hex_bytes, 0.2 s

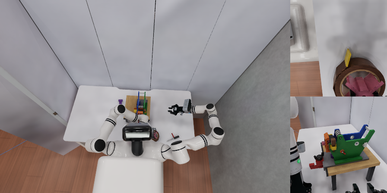R 208 1193 535, -79 57 24, 28 -2 96, 20. L 79 1398 386, 26 96 -2, 8 -1 100, 33. Camera 1465, 0 88 48, 100 0 0

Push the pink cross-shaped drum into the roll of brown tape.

800800800800800800A1D8157FD848800800800FFF
